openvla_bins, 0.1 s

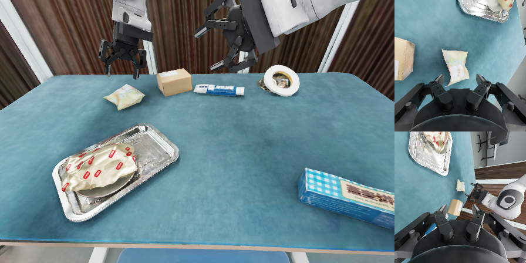R 25 -183 397, -70 12 71, -48 -81 -33, 66. L -255 -190 601, -28 87 41, -70 10 -70, 85. Camera 335, -3 -75 -66

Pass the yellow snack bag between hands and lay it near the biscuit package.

128 128 128 128 128 128 199 128 128 128 128 128 128 255
